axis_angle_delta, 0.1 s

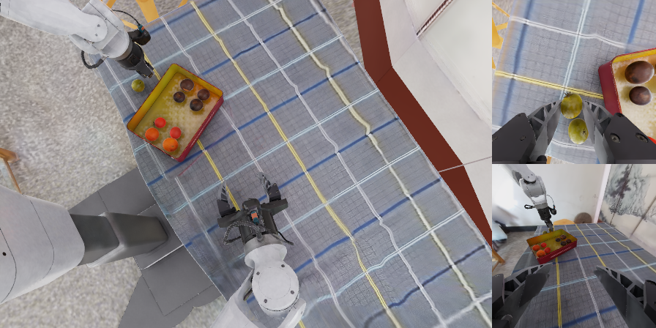R 403 -98 185, 23 86 -46, 97 -26 0, 75. L 338 363 32, 17 5 -98, 26 -97 -1, 29. Camera 360 -189 878, 10 17 -98, 86 -51 0

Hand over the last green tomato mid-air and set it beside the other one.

right position: 0.0 0.0 0.0; rotation: -0.52 -0.06 -0.85 0.1; gripper: 7.5
left position: -0.2 -0.1 -0.7; rotation: -0.44 0.87 -0.20 0.1; gripper: 2.7
